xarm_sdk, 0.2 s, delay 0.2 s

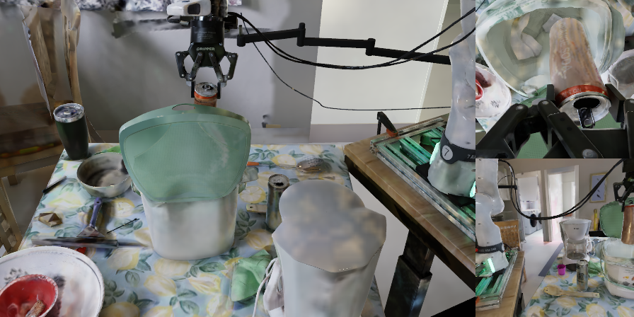R 600 -239 394, 19 34 -92, -87 50 0, 55. Camera 979 734 1010, -34 -72 -61, -91 42 0
arm.set_servo_cartesian([600.1, -238.6, 394.1, 179.9, 22.9, -119.9])
arm.set_gripper_position(529)

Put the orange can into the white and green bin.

arm.set_servo_cartesian([659.0, -213.6, 331.7, 179.8, 24.8, -114.7])
arm.set_gripper_position(521)
